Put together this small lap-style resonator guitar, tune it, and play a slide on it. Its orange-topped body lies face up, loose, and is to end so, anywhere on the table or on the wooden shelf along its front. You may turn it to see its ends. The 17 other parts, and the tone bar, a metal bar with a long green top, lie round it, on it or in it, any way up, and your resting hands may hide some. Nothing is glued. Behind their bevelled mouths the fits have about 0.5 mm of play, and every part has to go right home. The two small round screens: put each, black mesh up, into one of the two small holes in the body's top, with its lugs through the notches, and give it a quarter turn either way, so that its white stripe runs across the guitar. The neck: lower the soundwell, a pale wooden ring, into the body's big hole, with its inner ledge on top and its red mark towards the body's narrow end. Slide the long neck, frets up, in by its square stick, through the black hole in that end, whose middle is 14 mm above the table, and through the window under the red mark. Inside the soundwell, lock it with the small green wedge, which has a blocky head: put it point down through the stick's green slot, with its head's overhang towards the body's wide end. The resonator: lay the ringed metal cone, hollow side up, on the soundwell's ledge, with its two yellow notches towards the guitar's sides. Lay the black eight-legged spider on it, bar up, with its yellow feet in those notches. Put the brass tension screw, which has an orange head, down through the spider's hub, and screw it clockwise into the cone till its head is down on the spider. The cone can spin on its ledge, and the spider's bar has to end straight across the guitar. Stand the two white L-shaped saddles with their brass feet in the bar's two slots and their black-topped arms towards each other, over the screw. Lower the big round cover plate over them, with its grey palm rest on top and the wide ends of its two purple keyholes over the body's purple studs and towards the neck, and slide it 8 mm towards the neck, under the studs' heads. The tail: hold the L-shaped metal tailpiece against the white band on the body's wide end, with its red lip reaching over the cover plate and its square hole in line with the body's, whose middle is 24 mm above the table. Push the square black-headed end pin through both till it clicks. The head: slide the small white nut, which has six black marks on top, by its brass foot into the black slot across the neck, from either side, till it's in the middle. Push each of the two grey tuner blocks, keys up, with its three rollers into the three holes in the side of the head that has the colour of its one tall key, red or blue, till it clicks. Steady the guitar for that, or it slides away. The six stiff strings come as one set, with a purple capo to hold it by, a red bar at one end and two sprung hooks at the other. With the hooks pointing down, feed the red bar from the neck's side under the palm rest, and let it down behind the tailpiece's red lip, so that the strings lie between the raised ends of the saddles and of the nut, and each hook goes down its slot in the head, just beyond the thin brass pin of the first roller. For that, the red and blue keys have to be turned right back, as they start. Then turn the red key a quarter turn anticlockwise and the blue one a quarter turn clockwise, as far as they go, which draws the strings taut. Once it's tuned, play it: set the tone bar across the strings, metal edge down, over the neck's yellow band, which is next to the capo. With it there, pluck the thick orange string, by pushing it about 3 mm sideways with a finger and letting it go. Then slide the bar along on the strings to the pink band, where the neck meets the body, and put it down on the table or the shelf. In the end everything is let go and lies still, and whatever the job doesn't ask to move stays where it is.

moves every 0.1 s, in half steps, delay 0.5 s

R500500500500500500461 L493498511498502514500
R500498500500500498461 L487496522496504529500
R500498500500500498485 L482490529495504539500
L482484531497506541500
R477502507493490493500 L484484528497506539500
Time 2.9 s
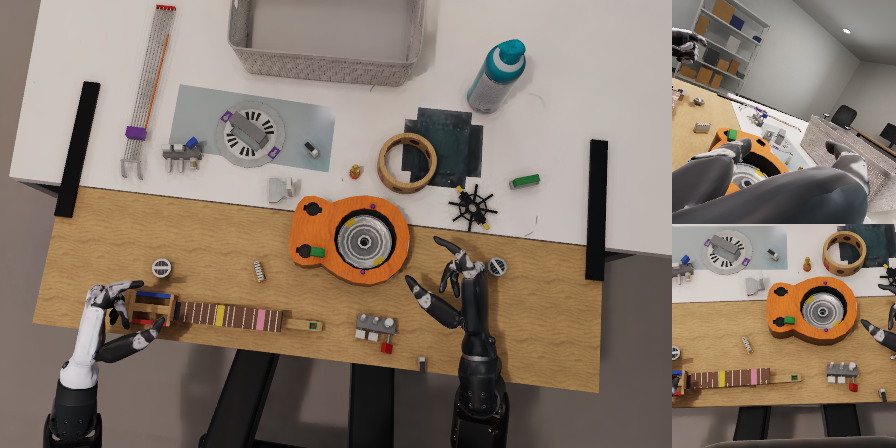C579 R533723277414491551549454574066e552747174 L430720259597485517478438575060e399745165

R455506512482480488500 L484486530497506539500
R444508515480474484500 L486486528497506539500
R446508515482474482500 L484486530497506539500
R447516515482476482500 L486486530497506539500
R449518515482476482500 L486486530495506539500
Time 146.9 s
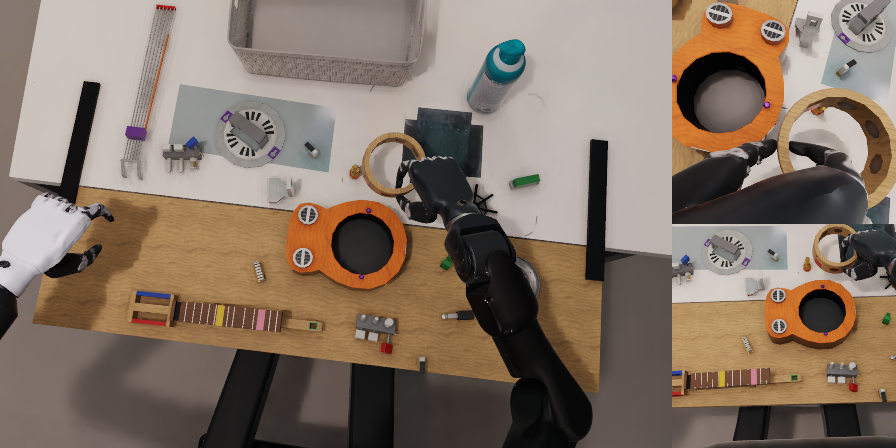C579 R524736307448585504485486598009e572708225 L414717286552585498546474585041e354669209

R470482456520484501496e499536464
R474482455520486501496e495540462
R467480448523484505496
R463486452517484506496
R468486456519484504496
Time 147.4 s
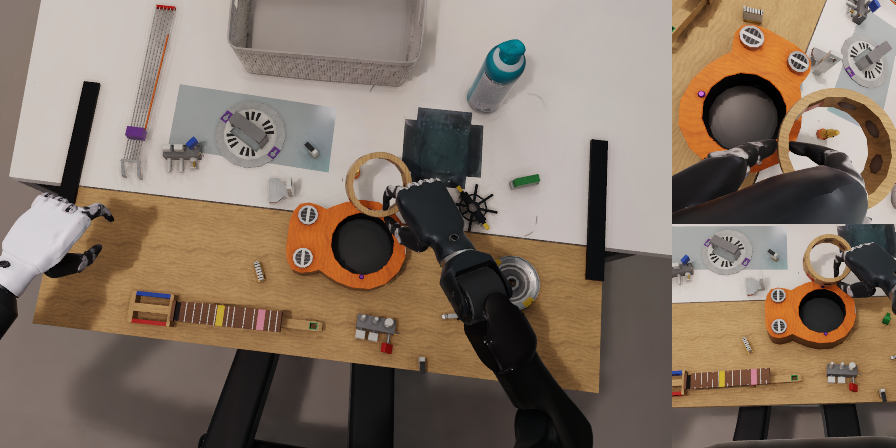C579 R518731297446583513474469591009e575716216 L414717286552585498546474585041e354669209

R465478450525482503496
R468480456521484503496e494524472
R470484456518486502496e494524471
R467478450523484503496
R464480454521484503496
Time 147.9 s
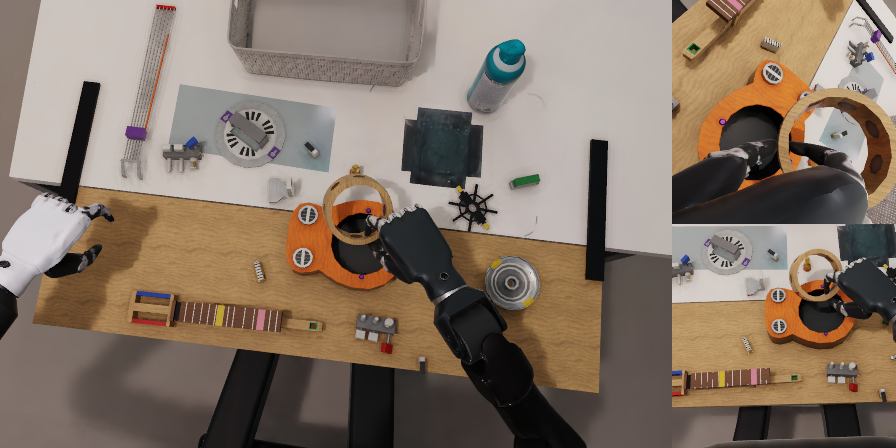C579 R511725286442578521463452579009e576723207 L414717286552585498546474585041e354669209

R466482456521484503496
R463478448525482505496
R466480454519484504496
R470486459516486502496
R471484461518486502496
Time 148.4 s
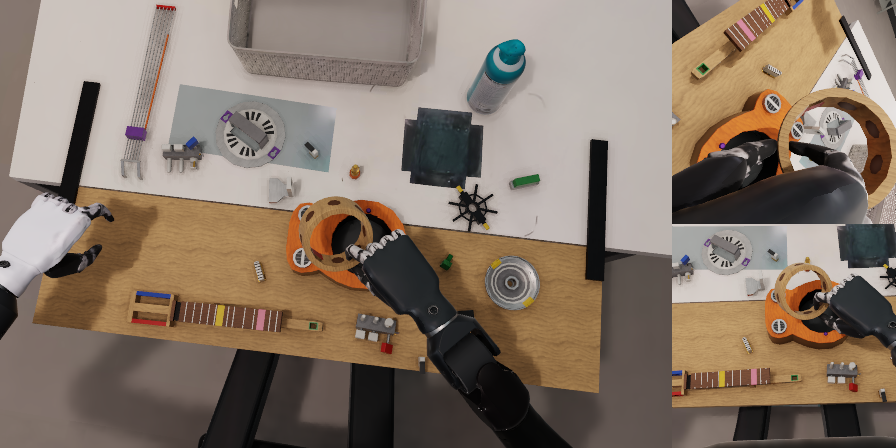C579 R504718276438573527455438565009e576727202 L414717286552585498546474585041e354669209

R469482460517486504496
R476488469512488502496
R480490474510490503496
R483490478510492503496
R483492480508492501496
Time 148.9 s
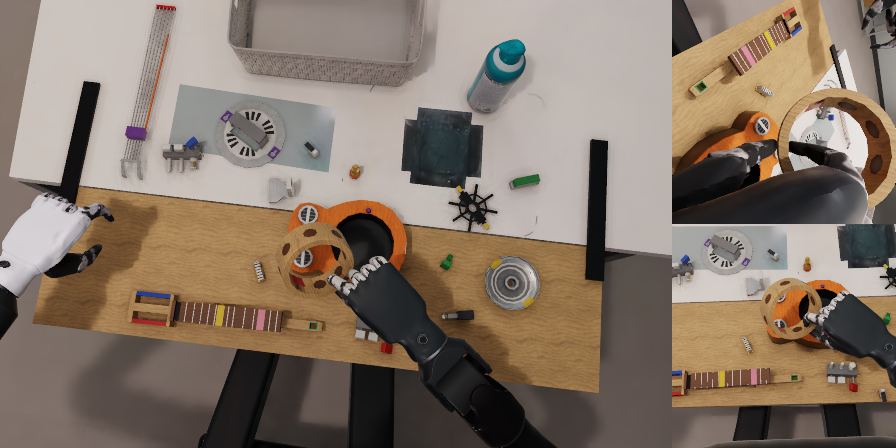C579 R498713267433567532450428548009e576729198 L414717286552585498546474585041e354669209

R486494482506494501496
R488494483506494501496
R486494484506494503496e508492503
R486494484506494501496e510490503
R492496489506496499496
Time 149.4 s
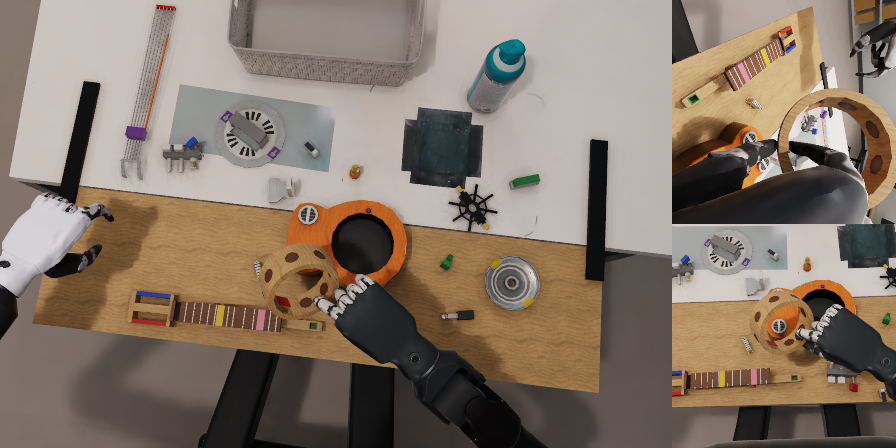C579 R493710261430563533448423536009e576730197 L414717286552585498546474585041e354669209

R497496496
hold
hold
hold
hold
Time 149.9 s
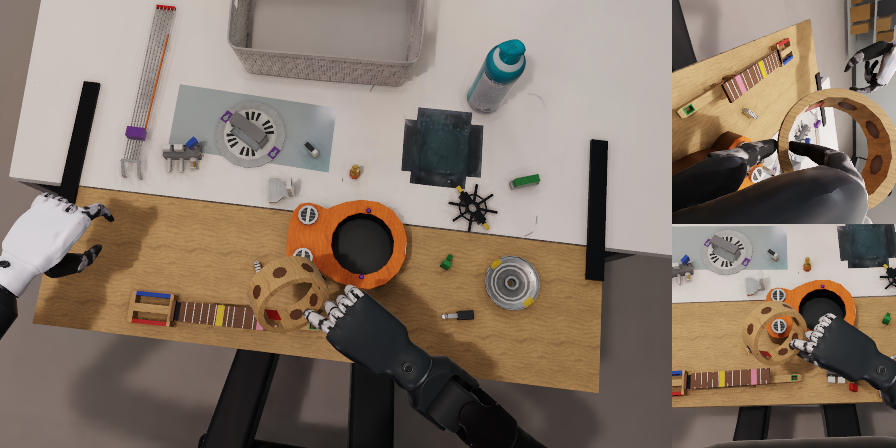C579 R490709257428561532447421531009e577729197 L414717286552585498546474585041e354669209

hold
hold
L506502501500500498500e501504504
L517510506495500493500e504516514
L536522509486500486500e512534527
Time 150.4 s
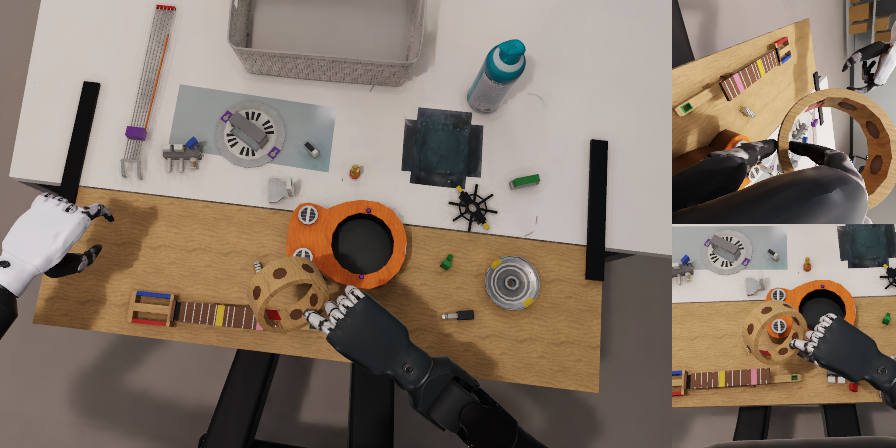C579 R490709257427560533447420530009e577729197 L414717286552585498546474585041e354669209

L560532514477502477500e520556542
L583540515470502468500e529576551
L603544513465502460500e540592557
L620544506458504453500e552604558
L637540496451508446500e566616556
L648528489446510441500e579624550
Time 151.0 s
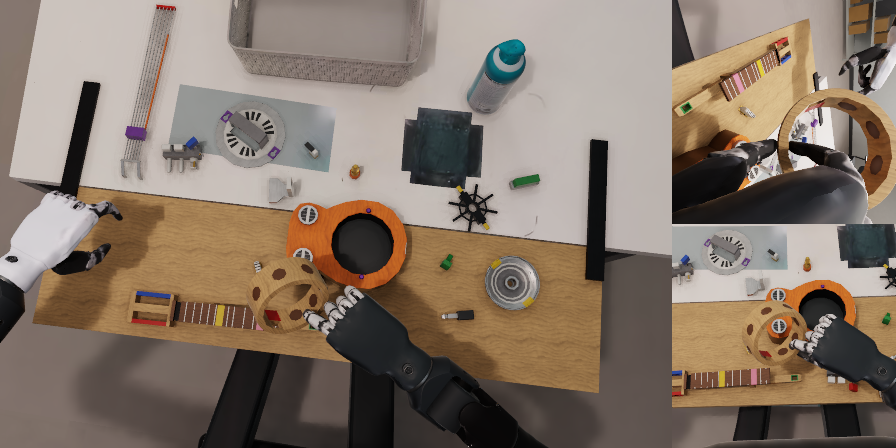C579 R490709257427560533447420529009e577729197 L418719287557582493544477587041e356673212

L654514478443512435500e592628540
L653494470440516429500e603626529
L647478465440520423500e613622517
L631462465441520421500e622616504
L613450467443520421500e624606492
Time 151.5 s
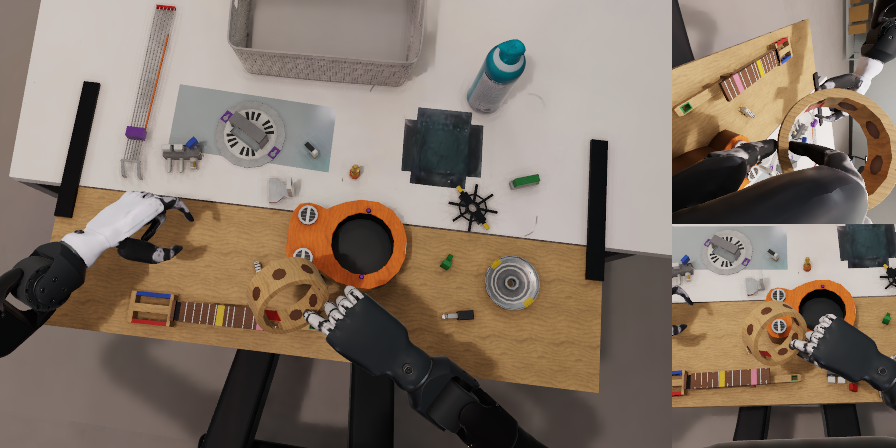C579 R490709257427560533447420529009e577729197 L444727288582547467541493591041e367695224

L591442470445520420500e623592482
L568442477452518424500e618578474
L546448484459514431500e609564472
L529456490464512438500e597550469
L518466496471510447500e581538473
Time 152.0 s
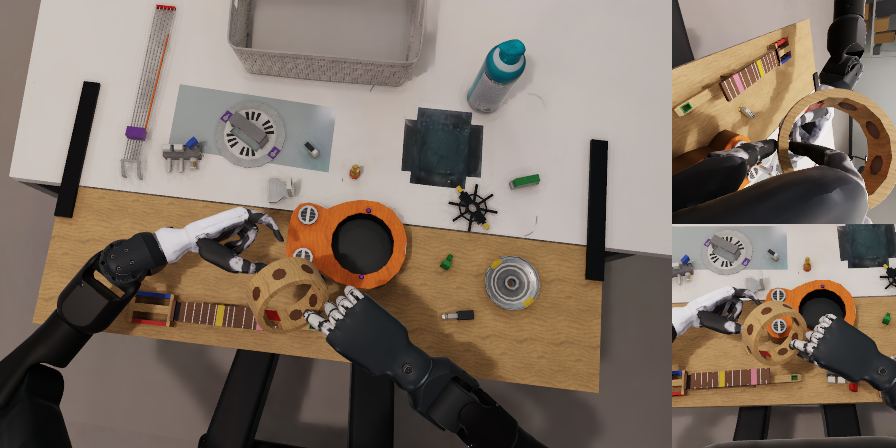C579 R490709257427560533447420529009e577729197 L477722281580472448556508582041e391722229

L510478499477506461500e562526478
L506490499485504476500e538516485
L502498500495502491500e517508492
hold
hold
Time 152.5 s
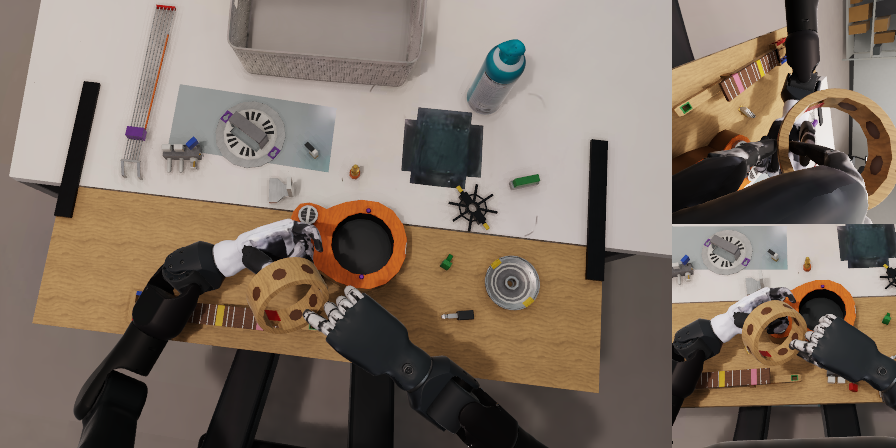C579 R490709257427560533447420529009e577729197 L489708276539417459570497571041e415738225

hold
hold
hold
hold
hold
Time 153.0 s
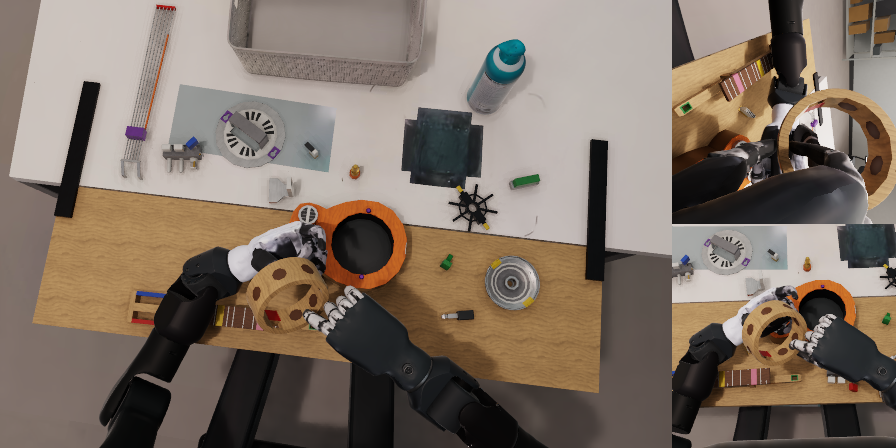C579 R490709257427560533447420529009e577729197 L490706276525410465571493570041e423741222

L501490494500500500483
L503480490500498502483
L504472485502498502492
L504470485e469490508
L502474488e462486515
L505484489
L505486491
L503486496
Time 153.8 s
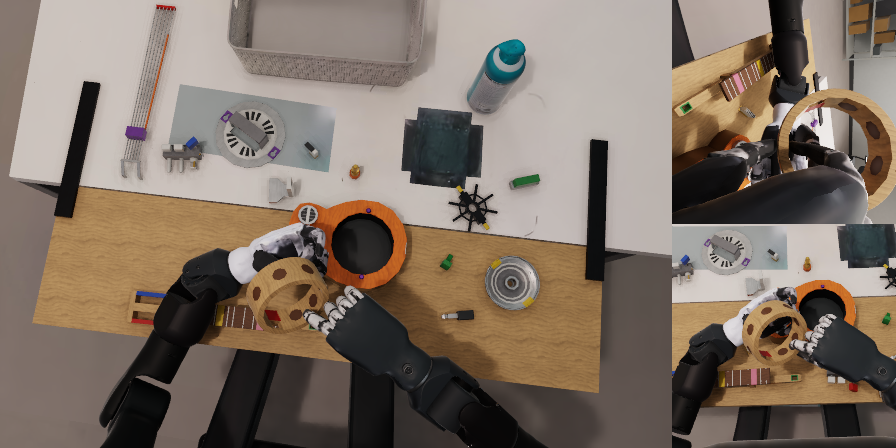C579 R490709257427560533447420529009e577729197 L491704275526410465571494570028e422741222

L502490498e479488513
L500494498e479488513
hold
hold
hold
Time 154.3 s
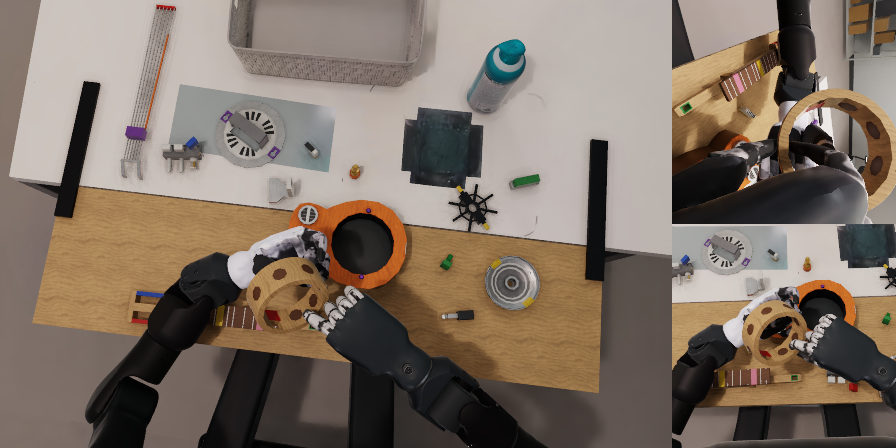C579 R490709257427560533447420529009e577729197 L491700273527410465571494571028e418739223

hold
hold
L500500502500500500473
L500500502500500500473
L500500500500500500495
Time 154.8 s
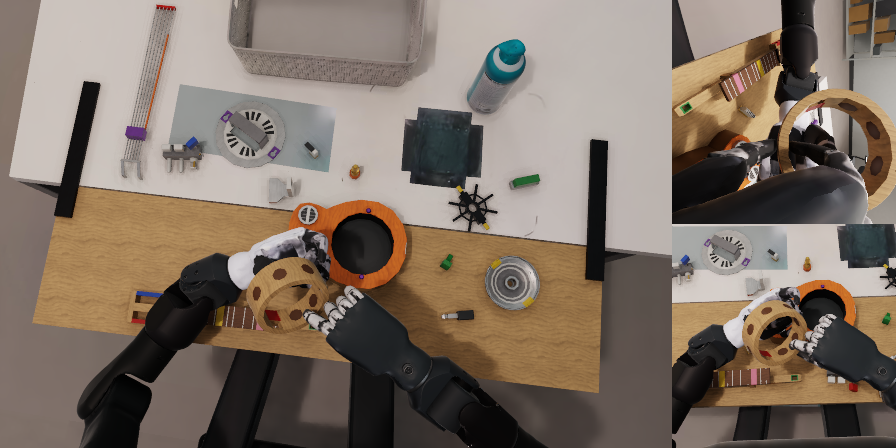C579 R490709257427560533447420529009e577729197 L491699272527410465571494570028e415738224

L500500500500500500495
L500500500500500500495
hold
hold
hold
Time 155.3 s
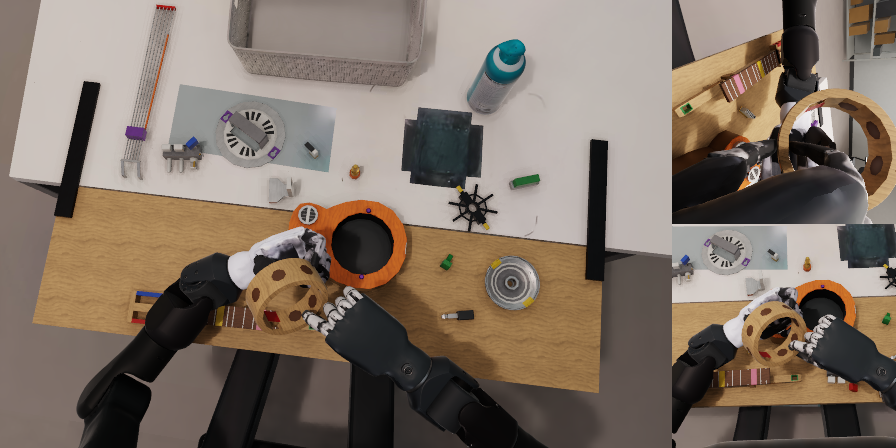C579 R490709257427560533447420529009e577729197 L491699272527410465571494570009e415738225

hold
R500500500498500500520
R500500500498500500520
R500500500500500500511
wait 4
R506496497
R511490494
R519484491
R525482491
R529480490
R531480490
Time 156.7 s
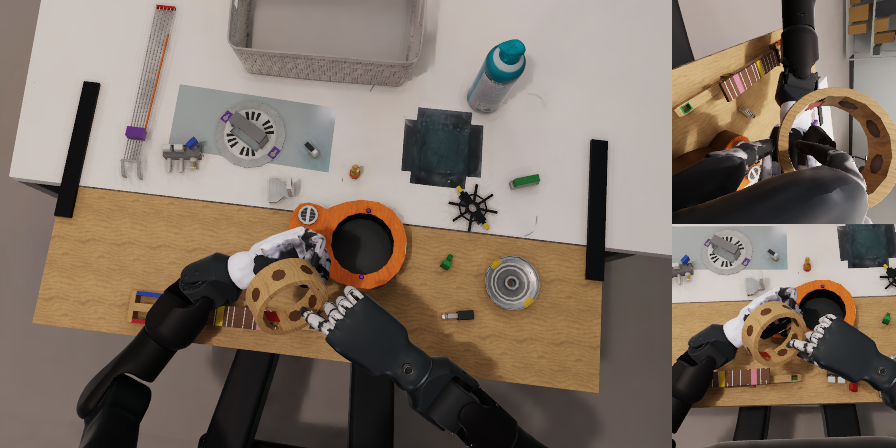C579 R490709257427560533447420529018e577729197 L491699272527410465571494570009e415738225

R520488495
R510498501
R504502501
hold
hold
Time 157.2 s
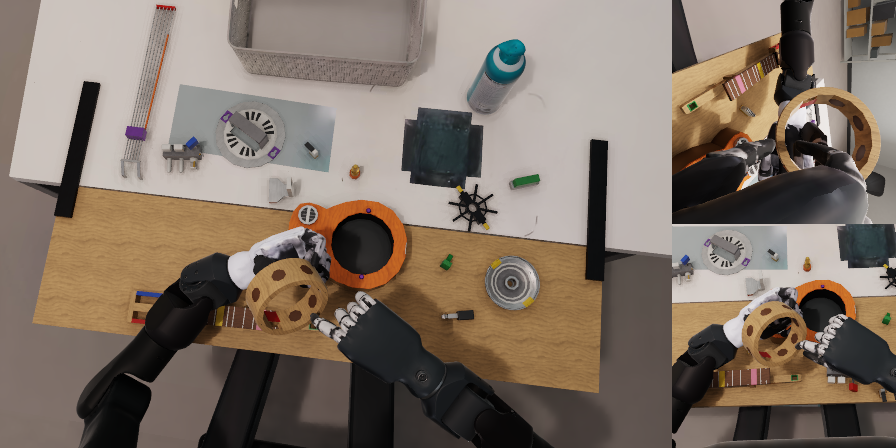C579 R494704254426560532447420528018e581726195 L491699272527410465571494570009e415738225

L509510505513500508495
L515518510526498517495
L520520517533498522495
L520518517535500520495e495458553
L522516517535500520495e497456553
L524520515535500524495
L522518515535500522495
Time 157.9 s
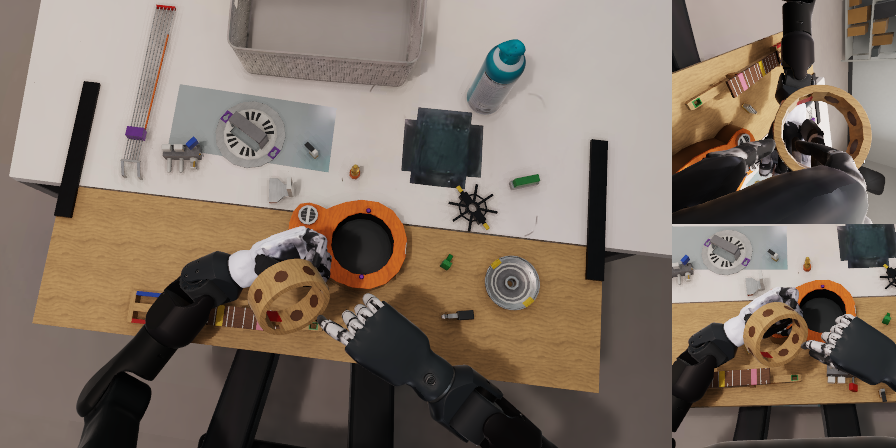C579 R496703254427560533447420528018e583725195 L493701272530413460571492570009e415737226

L522518517535500522495
L522518517535500522495
L522516515535500520495
L522516515533500520495
L524518515533500520495
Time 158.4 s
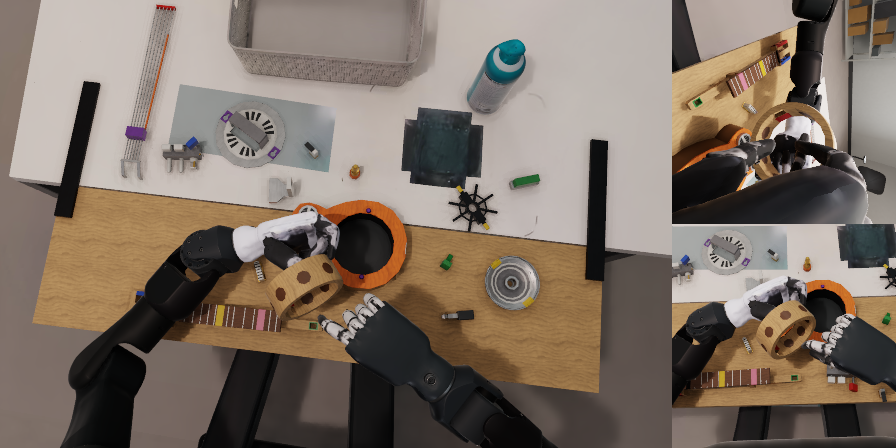C579 R496703254427560533447420529018e583725195 L498706276544435438572485568009e415729236

Re506492503 L524518513535500520495
Re508492503 L524516513535500520495
L524514513533500520495
L524514515533498520495
R529502502492506501500 L524514513531498520495e520486514
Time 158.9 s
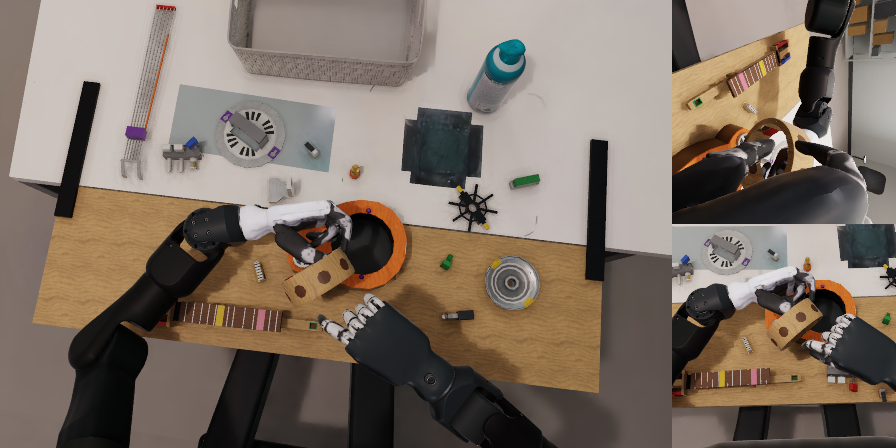C579 R496703254427560533447420529018e583725195 L503712279554464424575479563009e418721244

R557508505484512498500 L524514511531500518495e521490509
R561512506485514496500 L519504510519500510495
R565518506485516494500 L517504508517500510495
R571518505481516494500 L515510508522500511495
R580520508481518494500 L517512508524500513495
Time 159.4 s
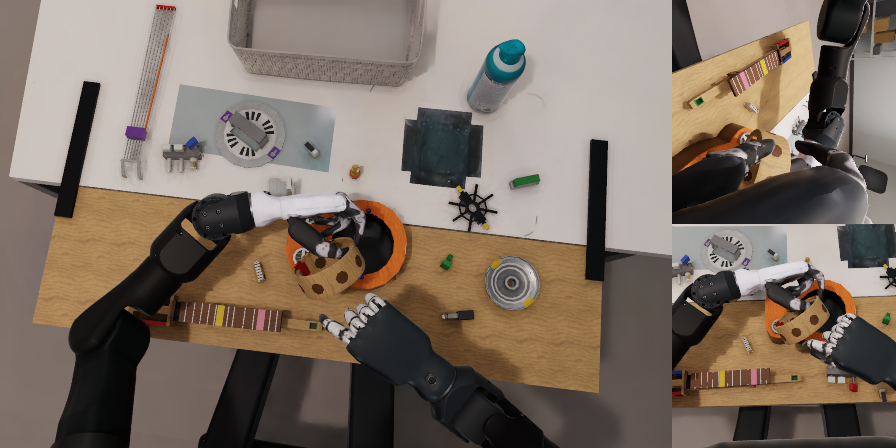C579 R497703254427561532447421530018e585723194 L507717282558498419579477557009e420715249

R584520509481518494500 L519510508522500513495
R584520509479518495500 L519510508522500513495
R586520509479520493500 L519508506524500513495
R584520509479520493500 L519510506524502513495
R584520507479518493500 L519510506522502513495
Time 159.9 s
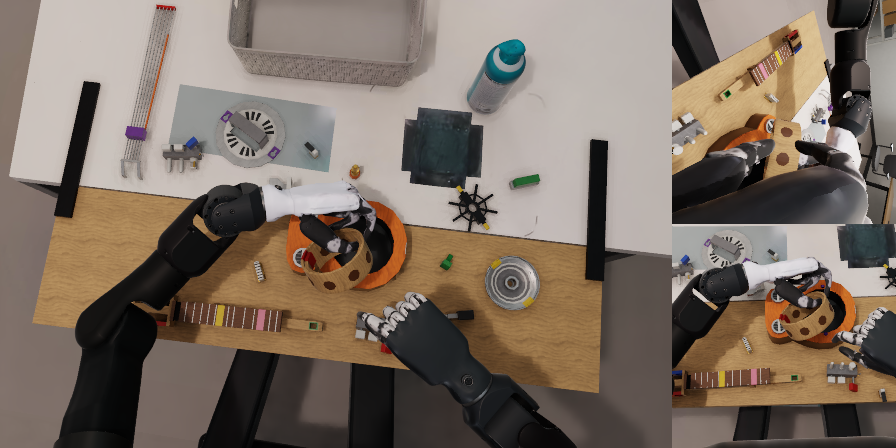C579 R511705255431565531451426546018e593717187 L511721285557521421581476553009e423712251

R584520507479518495500 L519510508522500513495
R586520507479518493500 L519510510524500513495
R583520505479518493500 L519510508524502513495
R583518505479518493500 L521510505522502511495e519494504
R581518505479516495500 L519512506522500511495e519496504
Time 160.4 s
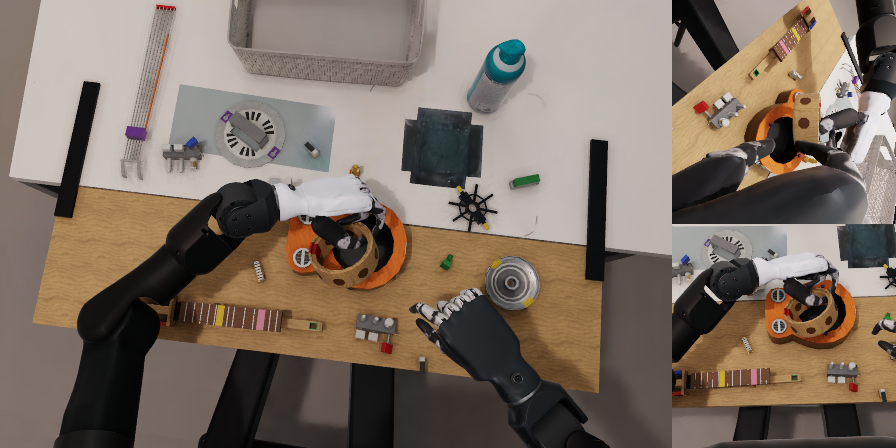C579 R529708256436572528457436564018e601708178 L515725287553543427584476548009e425709253

R583518505479516495500e512468480 L521512505522500511495
R583518505479518495500 L519510506522500513495
R577516504479516495500 L519510506522500513495
R569514503481514494500 L517510504522500511495
R559510504485512496500 L514508502517500510495
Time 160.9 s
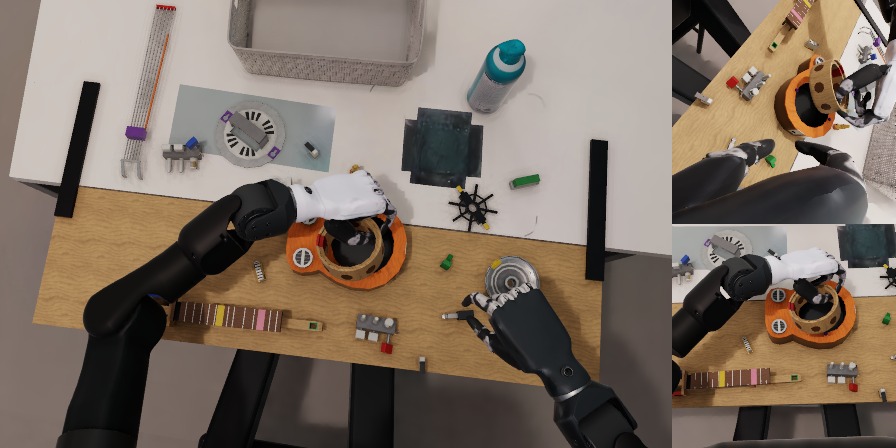C579 R548712258442578524465450579018e606698171 L518729289547562437588478543009e428706255

R547508504490510497500 L512506500513502508495
R533504502494506497500 L510502501511502505495
R526504501494504497500 L510506501508500503495
R524502501494504497500 L508510503506498501495
R523502503494504499500 L506512501504500501495
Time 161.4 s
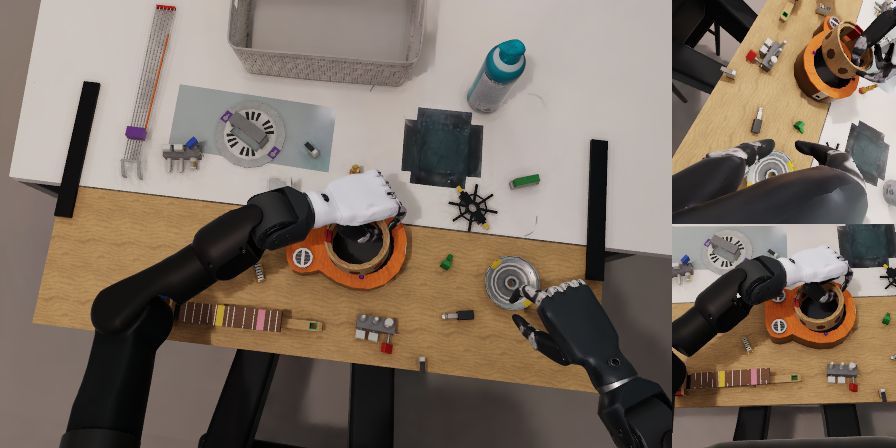C579 R565716259446583517475465590018e609691168 L521732291539577450590480540009e431705256

R518504502494504499500 L504514501504500503495
R518504502496504499500 L504514501
R516504500496504499500 L506512501504500501495
R518504500494504499500 L506512501504500501495
R512504498 L502510500
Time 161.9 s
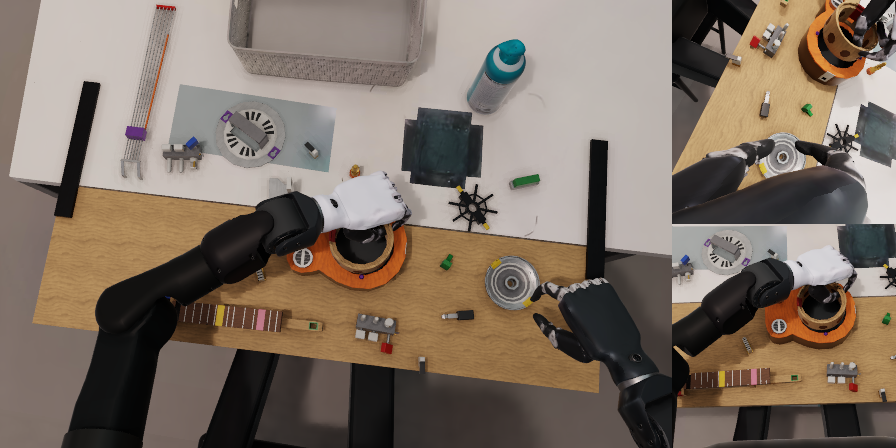C579 R572717260448584515479470593018e609689168 L523734291536582455591481538009e433704256

R508504499 L502504500
R502504500
hold
hold
hold
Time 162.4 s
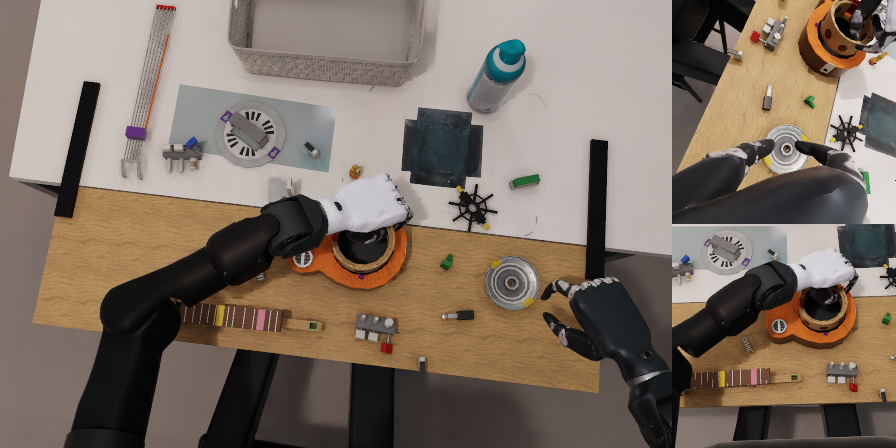C579 R576717260449585514482474595019e610687168 L524737291534584458591482537009e434704256

hold
hold
hold
hold
L502498500504502501495
L504496499508504501495
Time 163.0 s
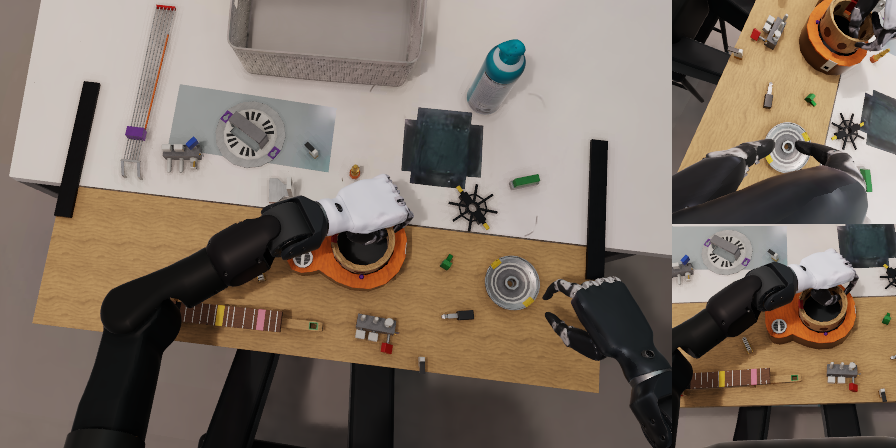C579 R576717260449585513482474595019e610687169 L524737291534584458591482537009e434705255

L504500499506502501495
L502504498
hold
hold
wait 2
L500500502504502497495
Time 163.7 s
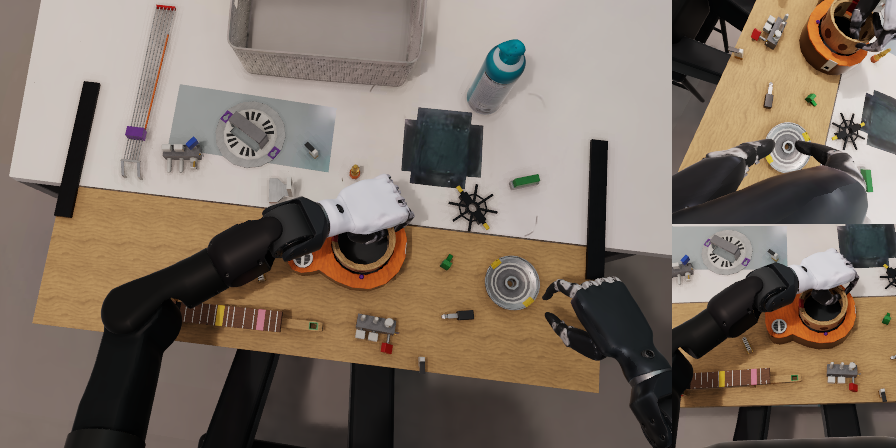C579 R576717260449585513482474595019e610687169 L524738291533586460591481536008e434705255

L500500502507502495495
L498504502
L498508500500500500495
L496510501
L496510499
L494512501498500502495
L494516499
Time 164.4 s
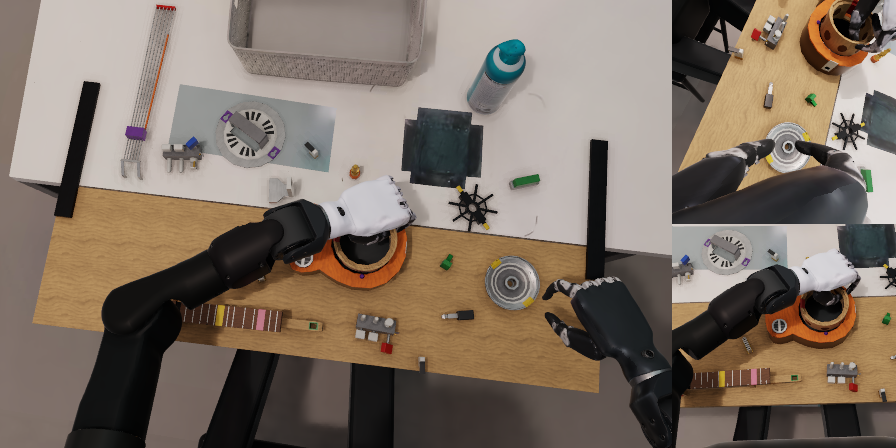C579 R576717260449585513482475595019e610687169 L525738291534586463592479534008e434705255

L494518499
L494520501
L492524501
L492526501499498506495
L492528499499498506495
L494530499499498506495
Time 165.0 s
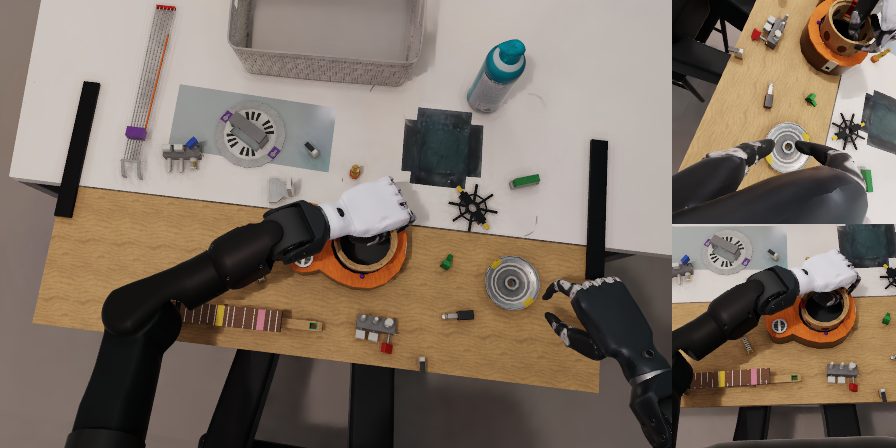C579 R576717260449585513482475595019e610687169 L525738291535586463591478534008e434706255

L494534501
L494536501
L496540499499500504495
L496542501
L494542499499498506495
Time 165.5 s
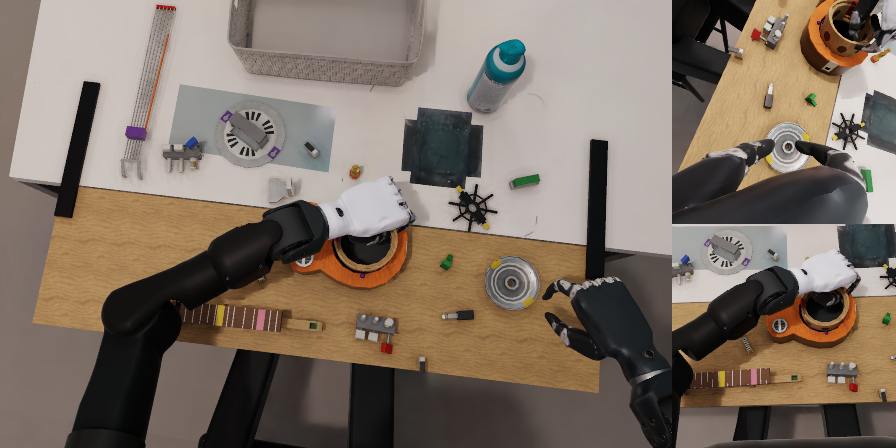C579 R576717260449585513482475595019e610687169 L525738291535586463591477533008e434706255

L490540497499498508495
L487540496497498508495
L487540496497498508495
L487540496497498510495
L487540496497498510495
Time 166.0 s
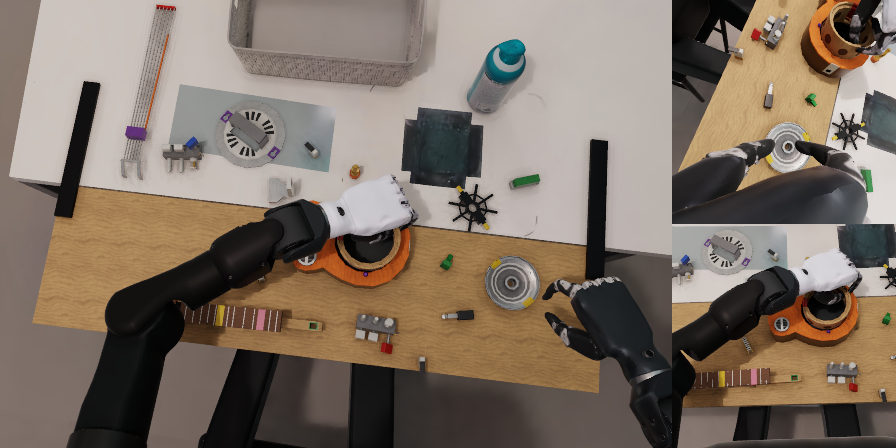C579 R576717260449585513482475595019e610687169 L526738292538585464591474533009e435706255

L487540496497498510495
L487540496497498510495
L492524499496498513495
L499506504496496513495
L497504504497496510495
L499492504
L496496501500504500495
L496500499500506500495
L496502503500498500495
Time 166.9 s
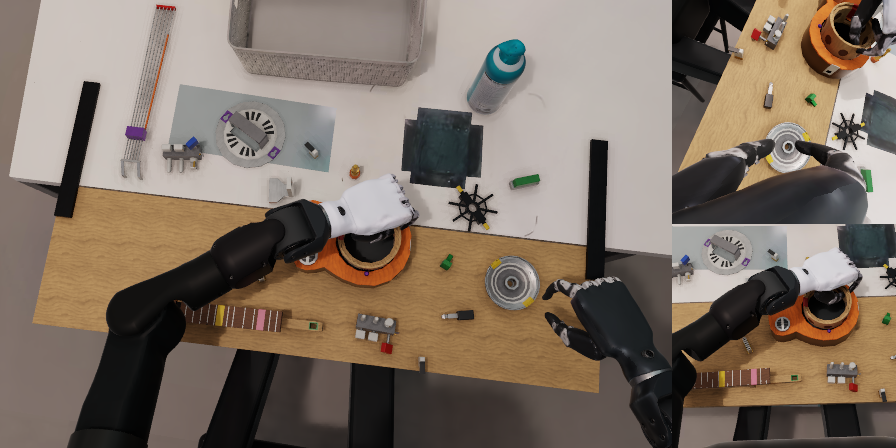C579 R576717260449585513482475595019e610687169 L526739292536586464591476534009e435706255

L497506506498490500495
L499506504498494500495
L500504500500502498495
hold
hold
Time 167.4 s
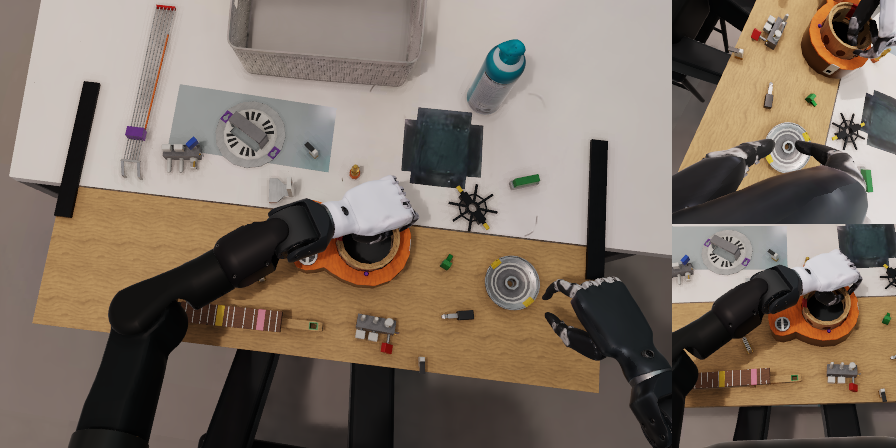C579 R576717260449585513482475595019e610687169 L526740292533587463592479534009e436706255

hold
hold
L500508500
L500512500
L500512500
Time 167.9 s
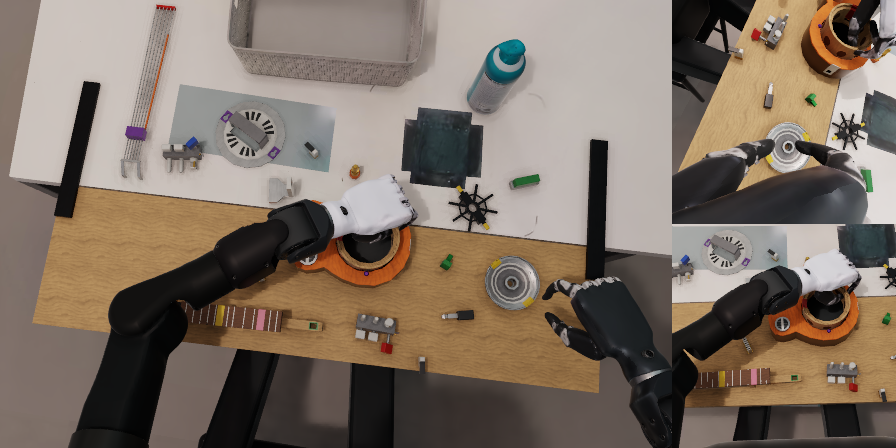C579 R576717260449585513482475595019e610687169 L526740292534587464591479535009e436706255

L500512500
L500512498
L500512498
L500512500
L500508500
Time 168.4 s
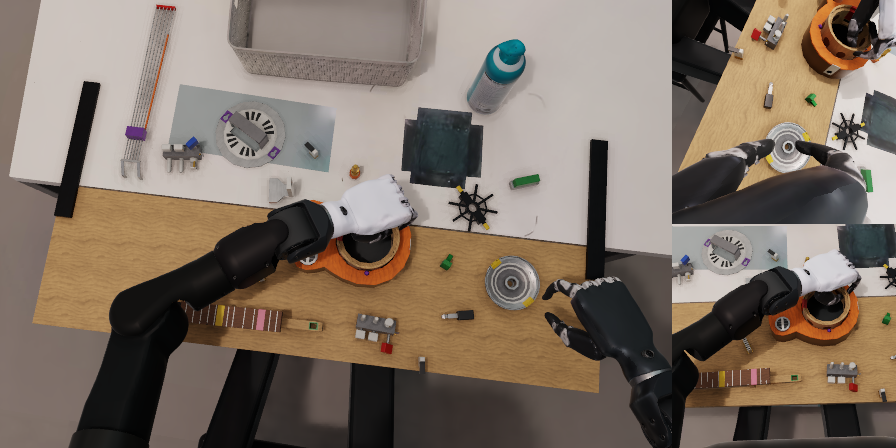C579 R576717260449585513482475595019e610687169 L526741293535586464591478536009e436707254

hold
hold
hold
L500500498500502500517
L500500498500502500517
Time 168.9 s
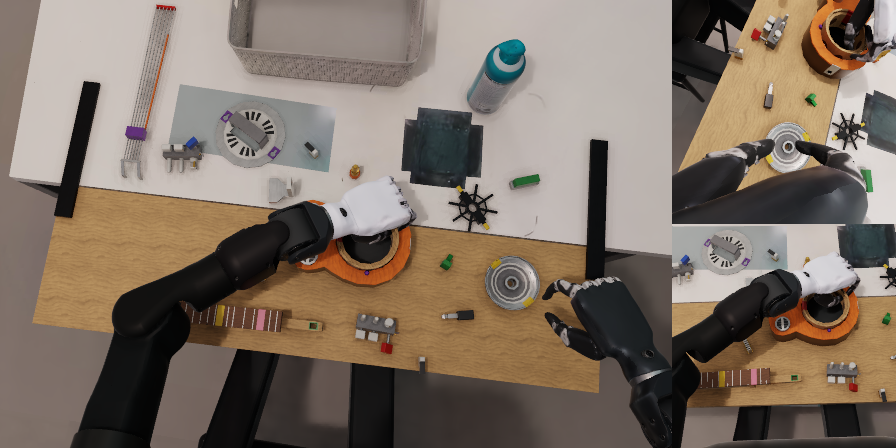C579 R576717260449585513482475595019e610687169 L526744293535586464591478536009e437708254

L500500500500500500511
hold
hold
hold
L498492502
L495486505
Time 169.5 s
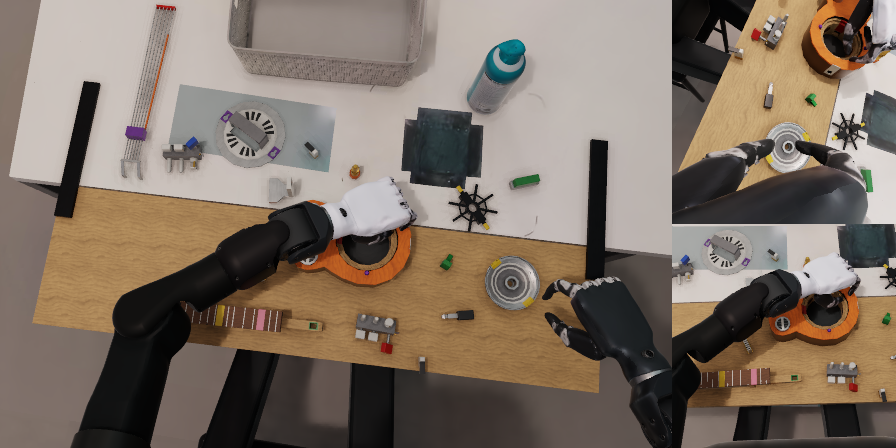C579 R576717260449585513482475595019e610687169 L526744292535586464591478535016e437708254

L489472511
L482458518
L488466516
L495482509
L500494500
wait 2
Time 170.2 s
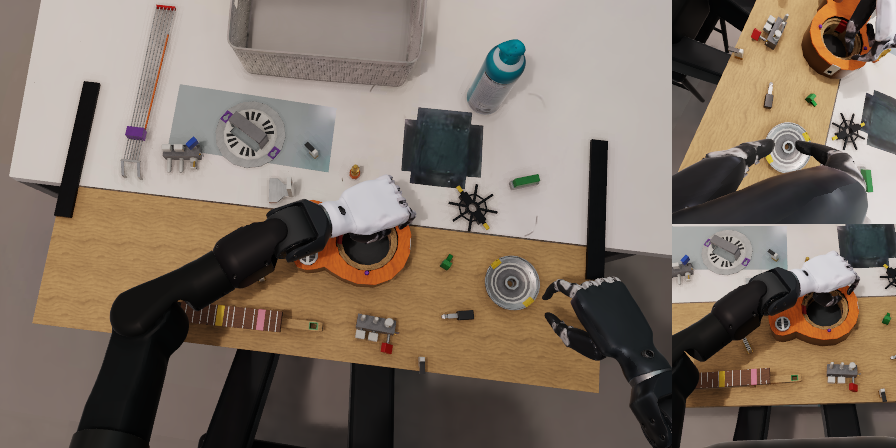C579 R576717260449585513482475595019e610687169 L525742293534587463591479535016e436707254

hold
hold
hold
hold
hold
L474490487498492500531
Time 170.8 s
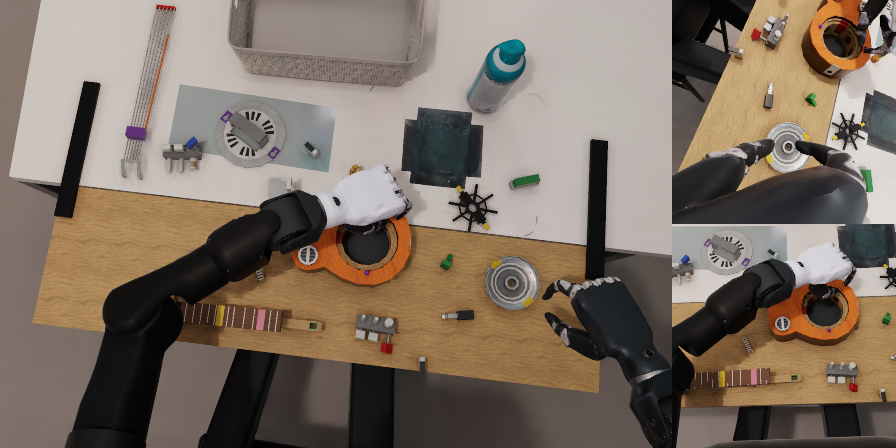C579 R576717260449585513482475595019e610687169 L523738296535587464591478536016e434704256

L449478476498484498531
L445480479498484498517
L437492480496482499500
L432498475496480499500
L427500467496480499500
L447504481498486500500
L449504480498486500500e459540465
